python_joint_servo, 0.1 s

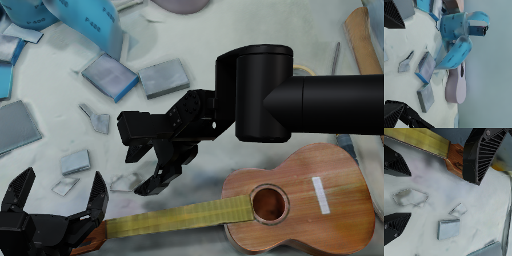R joints -81 -22 103 -94 -49 29 33, 380 131 50, -16 57 -80, 96 27 0, 59. L joints 46 13 7 -147 13 24 0, 370 233 140, 95 -12 -29, -13 -99 0, 108. Camera 133 39 781, 42 -3 -91, -6 -100 0
right.servo_j([-1.413, -0.392, 1.792, -1.640, -0.853, 0.508, 0.575])
right.gripper.move(0.059)
left.servo_j([0.802, 0.232, 0.116, -2.565, 0.233, 0.415, -0.007])
left.gripper.move(0.108)

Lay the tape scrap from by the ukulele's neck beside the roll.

right.servo_j([-1.407, -0.380, 1.795, -1.627, -0.842, 0.489, 0.584])
right.gripper.move(0.060)
